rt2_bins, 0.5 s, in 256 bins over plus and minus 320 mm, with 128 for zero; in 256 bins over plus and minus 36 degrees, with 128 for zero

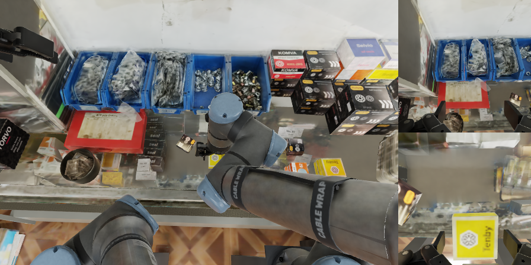R 349 -57 12, 0 0 -100, 3 -100 0, 87. L 376 321 432, 48 -3 -87, -4 -100 1, 88. Camera 58 -10 734, 48 2 -88, 3 -100 -1

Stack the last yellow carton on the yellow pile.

0 128 128 132 129 127 128 191 128 128 128 128 128 128 0
